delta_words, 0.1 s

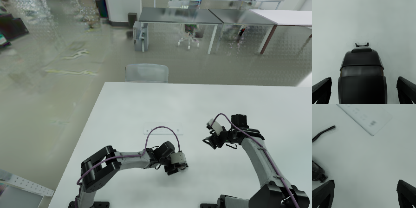R 312 666 387, -45 78 45, 72 1 70, 69. L 143 803 286, 70 71 8, 11 -1 -99, 74. Camera 869, 2 72 69, 100 -2 0

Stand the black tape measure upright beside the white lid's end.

R close 1 L right 2 down 8 away 4 ccw 2 tipleft 1 close 1
